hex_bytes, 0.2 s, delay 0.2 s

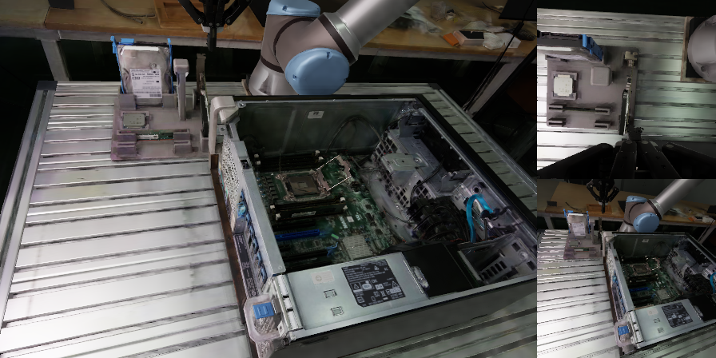R -53 283 581, 1 100 0, 95 -1 32, 0. Camera 513, 13 73 67, 98 -18 0

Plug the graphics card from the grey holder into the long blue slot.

81B7B29A67B488188B8C1
